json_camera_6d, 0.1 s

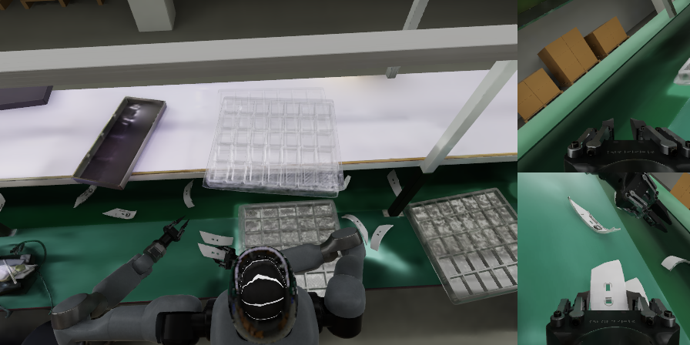R -201 375 1387, -73 -5 68, 21 -97 15, 48. L -346 219 1426, 47 -56 68, 70 71 10, 23. Camera 1429, -2 -56 -83
{"right": {"position": [-0.201, 0.375, 1.387], "rotation": [-0.654, -0.248, -0.714, 0.207, -0.967, 0.147], "gripper": 0.048}, "left": {"position": [-0.346, 0.219, 1.426], "rotation": [0.540, -0.428, -0.724, 0.698, 0.709, 0.102], "gripper": 0.023}}

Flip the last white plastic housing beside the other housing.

{"right": {"position": [-0.201, 0.395, 1.411], "rotation": [-0.663, -0.239, -0.710, 0.192, -0.970, 0.147], "gripper": 0.030}, "left": {"position": [-0.352, 0.217, 1.427], "rotation": [0.529, -0.446, -0.722, 0.710, 0.698, 0.089], "gripper": 0.024}}
